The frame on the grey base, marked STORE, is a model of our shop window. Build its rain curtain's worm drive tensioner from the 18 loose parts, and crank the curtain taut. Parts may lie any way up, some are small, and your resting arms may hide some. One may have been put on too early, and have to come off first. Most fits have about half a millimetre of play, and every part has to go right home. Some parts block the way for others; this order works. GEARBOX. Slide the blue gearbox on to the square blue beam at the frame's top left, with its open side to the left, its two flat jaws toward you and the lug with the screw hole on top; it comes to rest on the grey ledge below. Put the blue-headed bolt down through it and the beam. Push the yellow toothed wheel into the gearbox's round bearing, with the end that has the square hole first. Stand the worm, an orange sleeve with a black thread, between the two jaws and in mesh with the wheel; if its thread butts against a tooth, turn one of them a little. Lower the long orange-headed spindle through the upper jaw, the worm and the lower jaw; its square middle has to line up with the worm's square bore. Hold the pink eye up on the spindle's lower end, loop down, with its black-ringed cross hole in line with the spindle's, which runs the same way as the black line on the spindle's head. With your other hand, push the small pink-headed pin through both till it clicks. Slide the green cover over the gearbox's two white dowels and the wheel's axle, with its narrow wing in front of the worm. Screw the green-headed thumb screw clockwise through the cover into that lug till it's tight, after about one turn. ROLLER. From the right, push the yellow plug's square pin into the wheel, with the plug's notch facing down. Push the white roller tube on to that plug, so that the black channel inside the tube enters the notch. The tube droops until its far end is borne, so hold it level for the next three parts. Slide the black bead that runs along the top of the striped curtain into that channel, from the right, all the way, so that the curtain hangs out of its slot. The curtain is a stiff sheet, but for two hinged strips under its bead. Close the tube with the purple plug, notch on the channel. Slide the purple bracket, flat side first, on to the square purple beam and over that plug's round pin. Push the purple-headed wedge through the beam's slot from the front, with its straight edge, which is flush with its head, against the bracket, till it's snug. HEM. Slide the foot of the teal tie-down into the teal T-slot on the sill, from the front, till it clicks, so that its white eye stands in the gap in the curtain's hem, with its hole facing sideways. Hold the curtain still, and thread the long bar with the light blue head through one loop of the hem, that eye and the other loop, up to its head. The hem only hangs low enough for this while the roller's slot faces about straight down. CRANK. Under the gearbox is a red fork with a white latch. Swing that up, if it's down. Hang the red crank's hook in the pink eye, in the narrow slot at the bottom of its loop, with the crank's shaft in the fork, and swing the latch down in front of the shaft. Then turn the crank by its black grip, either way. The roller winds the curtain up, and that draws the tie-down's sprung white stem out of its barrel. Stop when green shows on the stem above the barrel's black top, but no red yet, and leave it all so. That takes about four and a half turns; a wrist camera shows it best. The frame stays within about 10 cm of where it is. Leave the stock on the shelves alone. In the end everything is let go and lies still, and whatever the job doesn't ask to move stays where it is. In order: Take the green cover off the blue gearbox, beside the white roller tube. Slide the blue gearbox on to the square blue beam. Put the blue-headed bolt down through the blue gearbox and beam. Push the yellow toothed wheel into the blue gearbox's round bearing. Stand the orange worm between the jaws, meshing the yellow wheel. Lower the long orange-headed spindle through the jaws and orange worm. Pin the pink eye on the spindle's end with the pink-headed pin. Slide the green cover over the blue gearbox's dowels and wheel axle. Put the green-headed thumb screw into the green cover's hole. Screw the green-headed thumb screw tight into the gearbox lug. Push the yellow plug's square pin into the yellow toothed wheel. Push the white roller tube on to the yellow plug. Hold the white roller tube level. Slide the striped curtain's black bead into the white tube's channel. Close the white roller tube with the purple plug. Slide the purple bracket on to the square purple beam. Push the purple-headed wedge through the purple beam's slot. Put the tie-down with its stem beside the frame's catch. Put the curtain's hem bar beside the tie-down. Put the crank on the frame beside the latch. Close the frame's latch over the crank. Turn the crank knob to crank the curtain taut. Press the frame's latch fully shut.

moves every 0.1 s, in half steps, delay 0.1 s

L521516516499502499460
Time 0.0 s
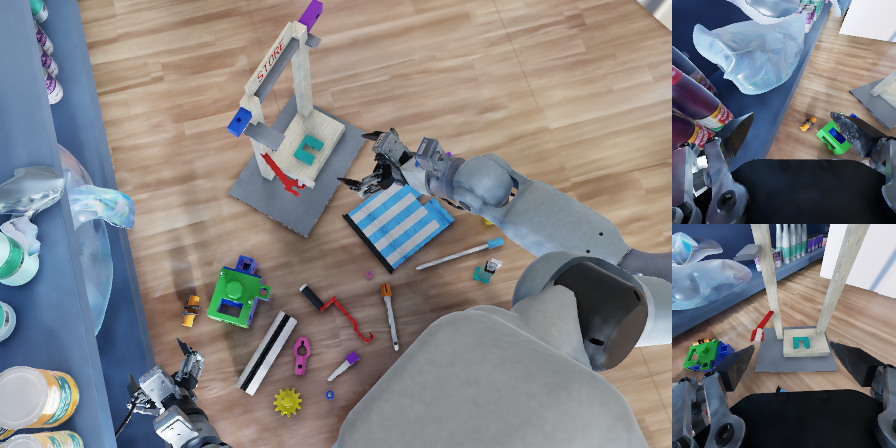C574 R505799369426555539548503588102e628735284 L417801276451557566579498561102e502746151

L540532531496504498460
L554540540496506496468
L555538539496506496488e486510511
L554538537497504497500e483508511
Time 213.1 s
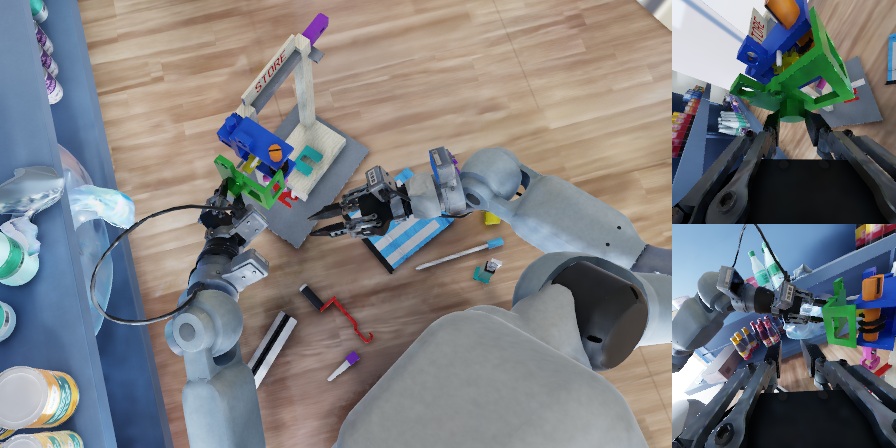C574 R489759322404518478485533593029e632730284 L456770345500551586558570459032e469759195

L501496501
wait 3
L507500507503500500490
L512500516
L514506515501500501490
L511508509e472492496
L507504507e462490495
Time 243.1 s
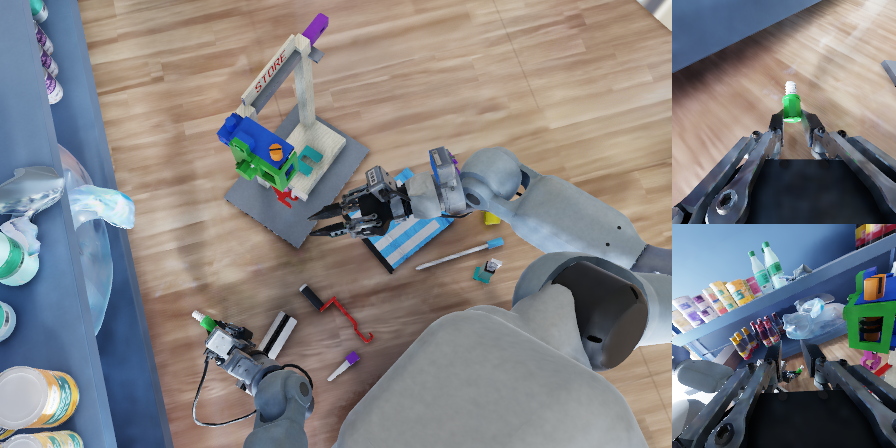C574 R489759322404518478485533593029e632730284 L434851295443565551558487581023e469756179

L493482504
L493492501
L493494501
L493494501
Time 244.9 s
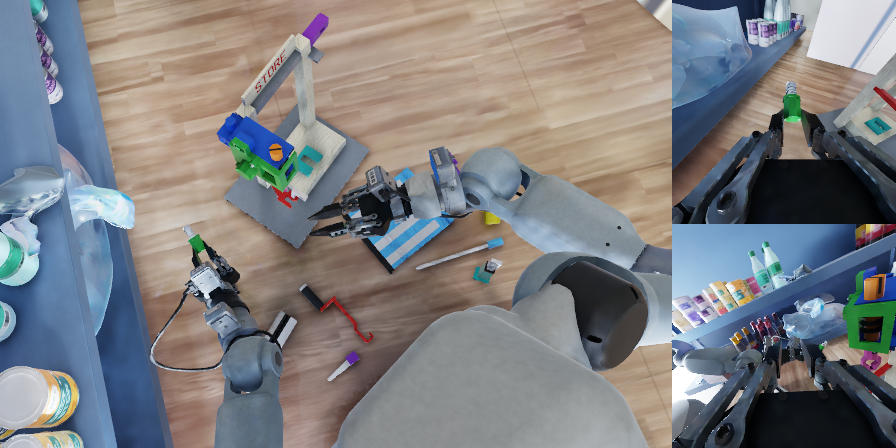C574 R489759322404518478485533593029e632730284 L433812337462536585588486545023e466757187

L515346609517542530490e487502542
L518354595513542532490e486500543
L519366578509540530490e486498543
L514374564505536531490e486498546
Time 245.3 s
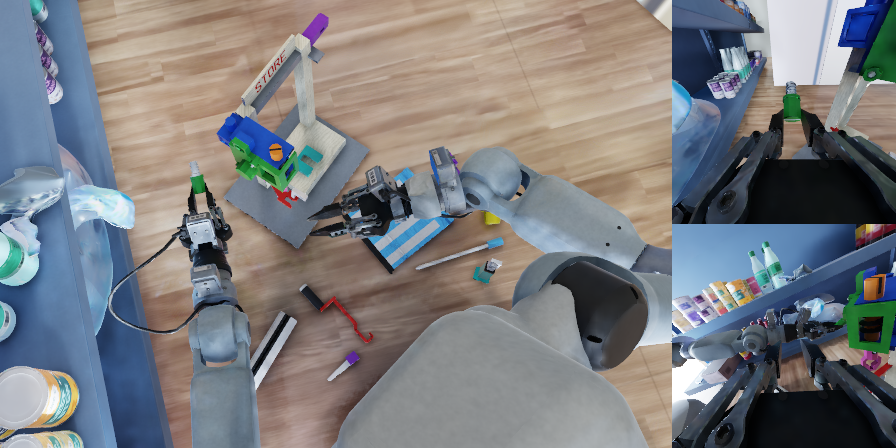C574 R489759322404518478485533593029e632730284 L438784356485523596599504515023e463757195

L508388550499532531490e487496545
L503402535496530531490e487496545
L495414524493526528490e486494543
L484428512491520525490e486492543
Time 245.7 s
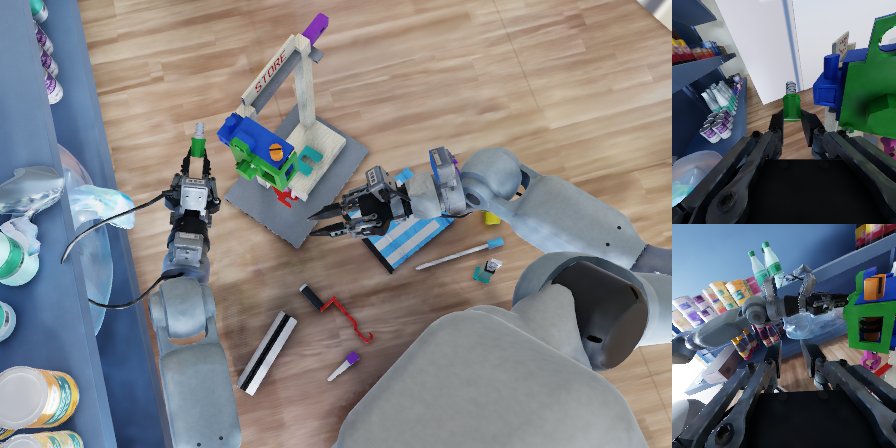C574 R489759322404518478485533593029e632730284 L440767363501526597596526492023e461756203

L479436506488516522490e487492542
L472446499487512521490e489492541
L469450493487508518490e489492538
L468458489487506512490e490492534
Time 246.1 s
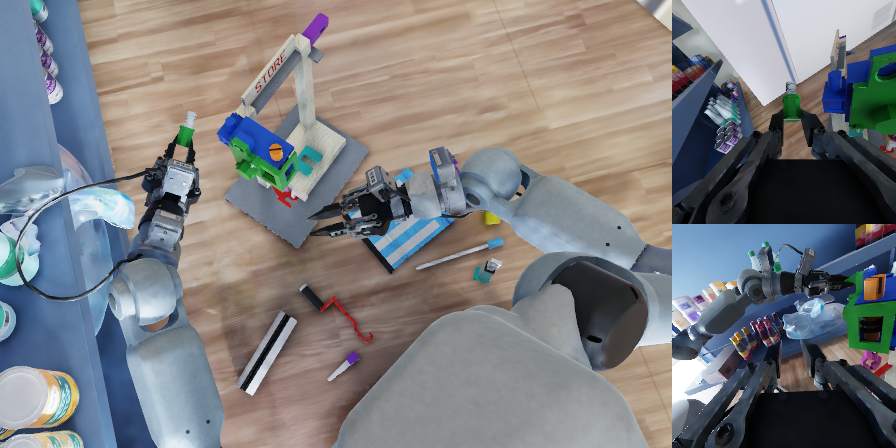C574 R489759322404518478485533593029e632730284 L435758362506537593590539479023e458755210

L471462489488504511490e492492529
L472468488491502508490e492492524
L479472489493500504490e494494520
L483480491494500503490e495496515
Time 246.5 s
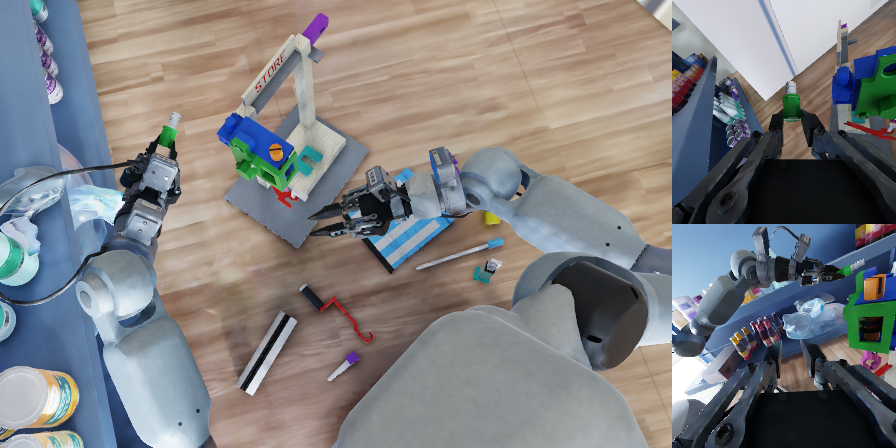C574 R489759322404518478485533593029e632730284 L429753359505545589587542474023e457754215

L494484497e498498510
L497492500e500498506
hold
hold
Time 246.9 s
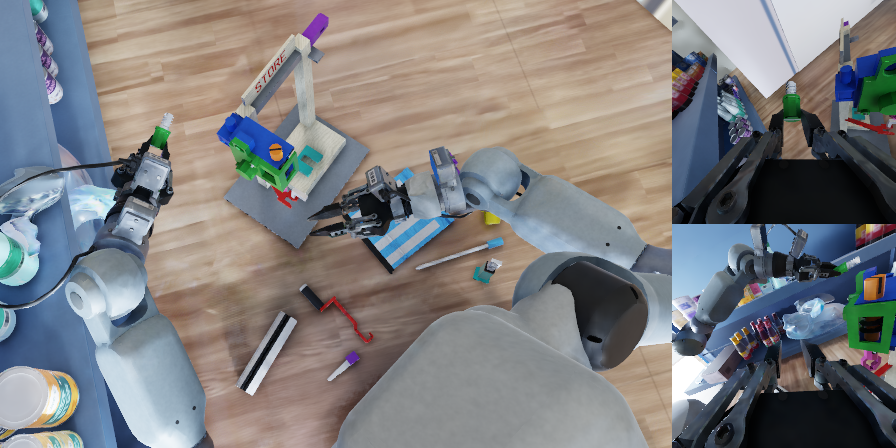C574 R489759322404518478485533593029e632730284 L428751359505546589586543473023e457753216

L503498503
L503498503
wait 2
L509504497496502501490e500500503
L529508490490508501490e501500507
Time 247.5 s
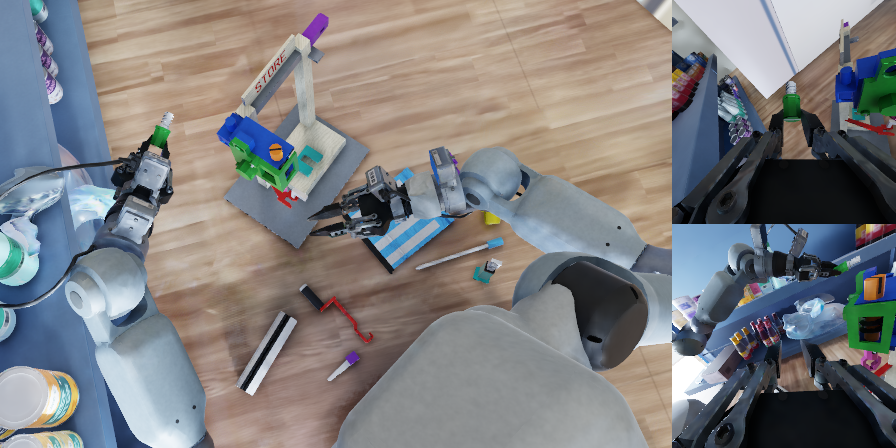C574 R489759322404518478485533593029e632730284 L428751359505547588586542472023e457753217

L553510480484514498490e502498511
L572510471479518495490e502498514
L579508461475520496490e504496519
L579504456476520495490e504496519
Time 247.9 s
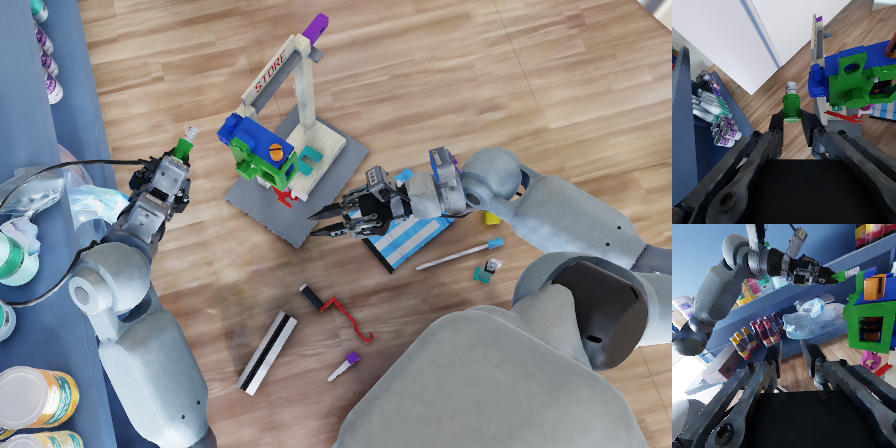C574 R489759322404518478485533593029e632730284 L441755352516560578583535456023e457753219

L571498456479518495490e504498516
L555498462482514495490e502498514
L537494479490508495490e501498510
L516496493e500500503
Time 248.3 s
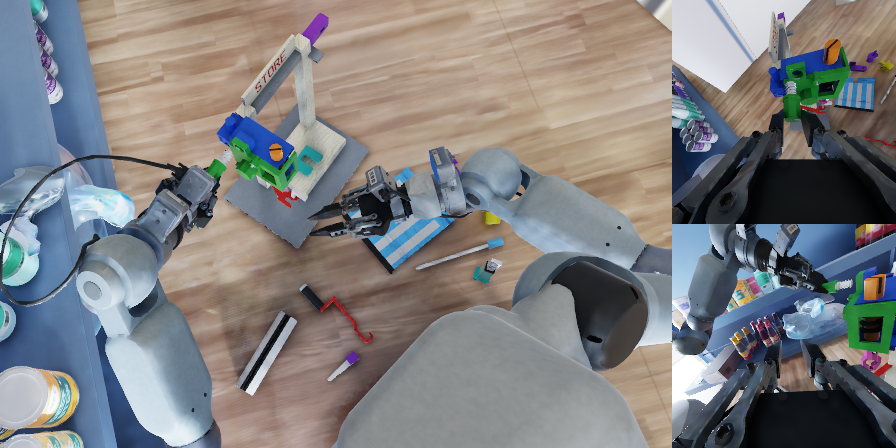C574 R489759322404518478485533593029e632730284 L452755345526568568579525445023e458752222

L504498499
hold
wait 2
L506502503503500500490
L510502505504500499490
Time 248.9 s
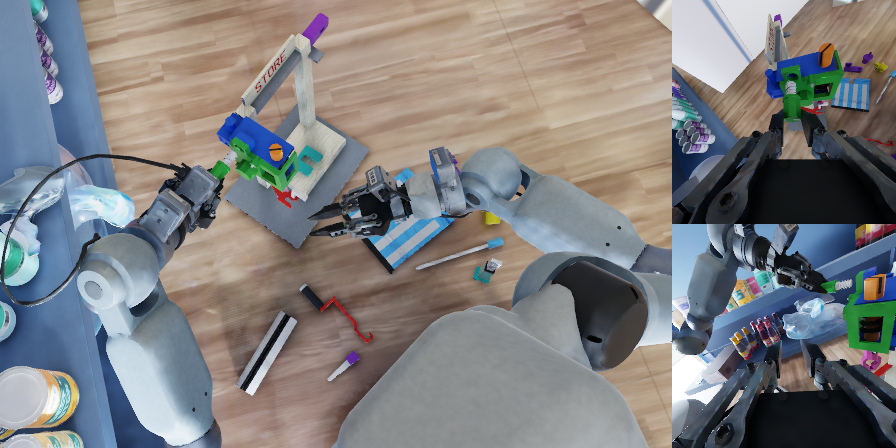C574 R489759322404518478485533593029e632730284 L452755345526568569579526445023e457752221

L513504505506502497490e487500477
L508504506507502496490e475496471
L501508504
L504506507
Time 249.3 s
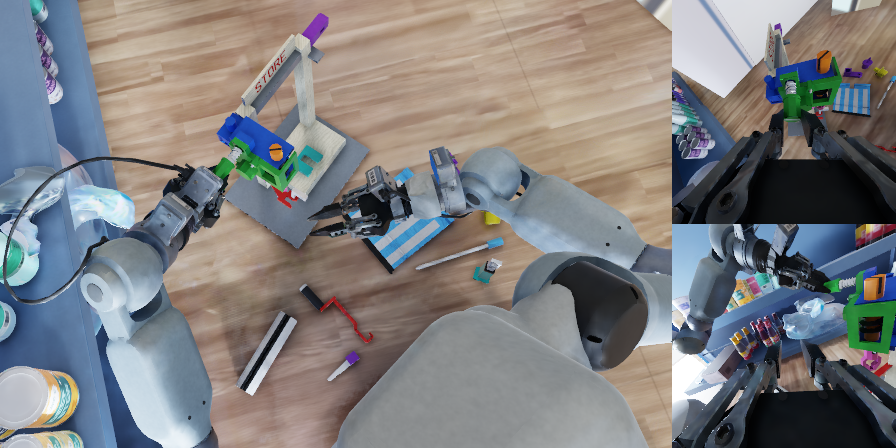C574 R489759322404518478485533593029e632730284 L454755346528565571579526445023e455752218

L504504507e471488489
L505500509e462484486
L503504506
L507502507
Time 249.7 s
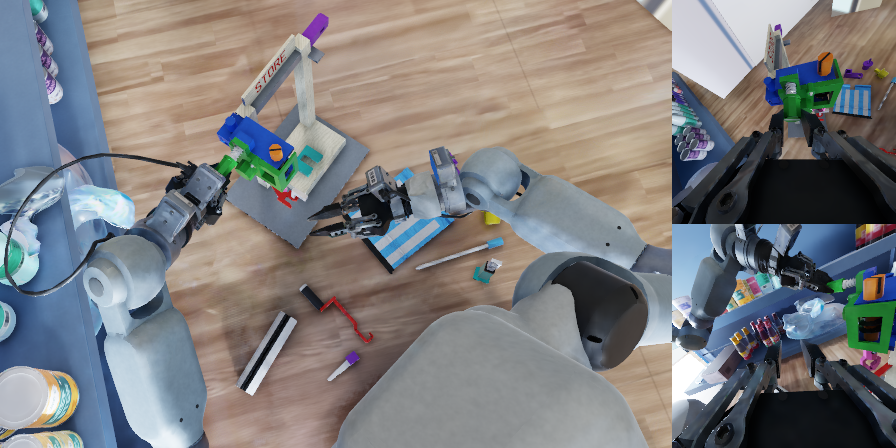C574 R489759322404518478485533593029e632730284 L455755347528565571579526445023e451750217

L504502504
Le487494495
Le488494493
hold
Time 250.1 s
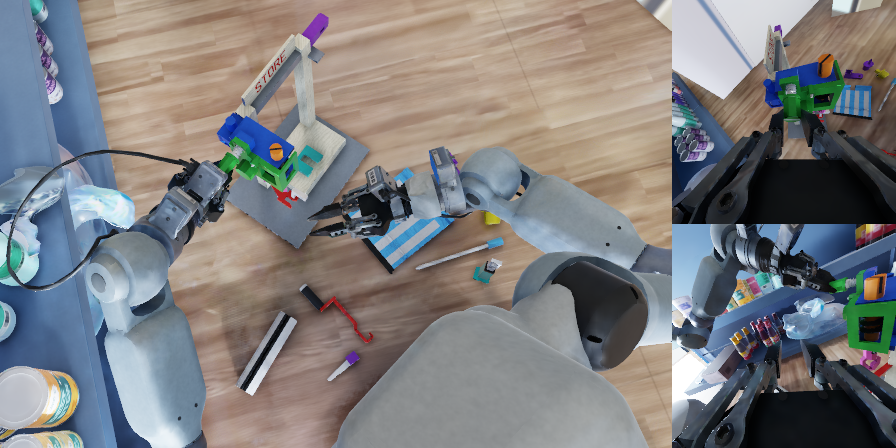C574 R489759322404518478485533593029e632730284 L456755348528565571579526445023e450750217

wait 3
L501502501
L504502504
L505500509
L507500510e482488501
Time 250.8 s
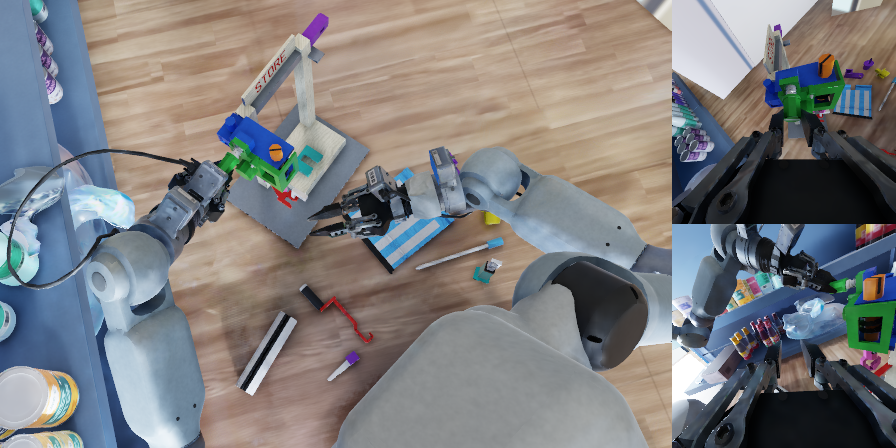C574 R489759322404518478485533593029e632730284 L456755349528565571579526445023e449749217

L505500506e482490498
hold
hold
hold
